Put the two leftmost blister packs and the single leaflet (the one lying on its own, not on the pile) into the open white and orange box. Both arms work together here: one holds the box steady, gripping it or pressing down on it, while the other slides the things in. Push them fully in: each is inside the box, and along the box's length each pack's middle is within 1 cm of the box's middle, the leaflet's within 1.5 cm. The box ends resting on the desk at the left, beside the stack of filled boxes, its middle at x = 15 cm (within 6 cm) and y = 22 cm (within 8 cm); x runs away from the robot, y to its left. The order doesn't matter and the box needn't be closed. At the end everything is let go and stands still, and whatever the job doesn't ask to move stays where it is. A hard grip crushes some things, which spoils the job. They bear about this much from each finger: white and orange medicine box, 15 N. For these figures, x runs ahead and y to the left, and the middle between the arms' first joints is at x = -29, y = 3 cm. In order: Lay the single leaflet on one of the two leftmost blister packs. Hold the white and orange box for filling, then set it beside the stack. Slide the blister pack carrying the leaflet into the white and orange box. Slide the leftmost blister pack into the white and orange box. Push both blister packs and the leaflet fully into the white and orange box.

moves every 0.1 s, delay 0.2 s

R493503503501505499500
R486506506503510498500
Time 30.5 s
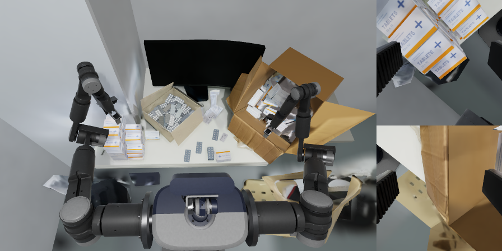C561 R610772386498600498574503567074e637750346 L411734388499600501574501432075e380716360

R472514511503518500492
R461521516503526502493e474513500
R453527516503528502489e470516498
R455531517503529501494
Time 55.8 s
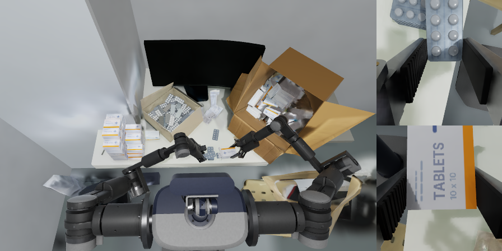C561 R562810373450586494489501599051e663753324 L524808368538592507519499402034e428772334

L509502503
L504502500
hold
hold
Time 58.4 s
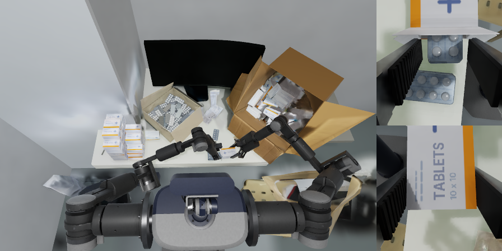C561 R562810373450586494489501599051e663753324 L545809371541591504510499400043e441764337

L484501498502500477495
L479507498501499472494
L481509498501499469494
L483514497501499474495
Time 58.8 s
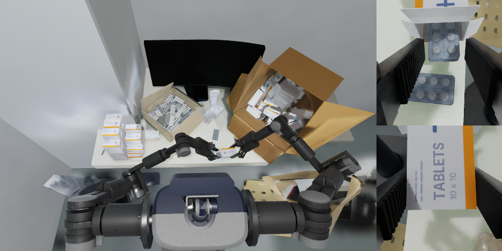C561 R562810373450586494489501599051e663753324 L543806370566575507508502400038e424776329

L486515497500498479494
L497512498499499488494
L505512500499499497494
L513504501500500499494e514502497
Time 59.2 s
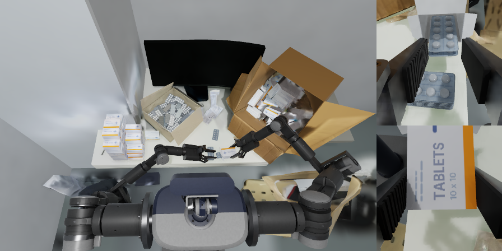C561 R562810373450586494489501599051e663753324 L539808370589546509509501400030e405789310

L517501500499500500494
L518499502499500500494
L517499501500500500494
L513499501500500500494
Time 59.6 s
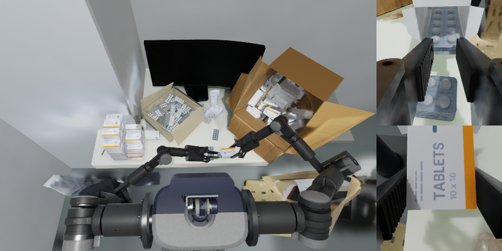C561 R562810373450586494489501599051e663753324 L544811370589544509510500400021e408790309

L510499500500500499495
L505500501
L503500499
L499499499
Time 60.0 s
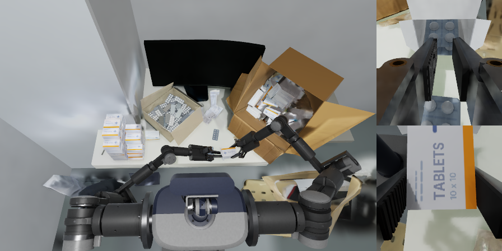C561 R563810373450586494489501599051e663753324 L548811371589544509510500401014e413789310

L496499499e493499504
L487499499e485499502
L479499499
L481499499
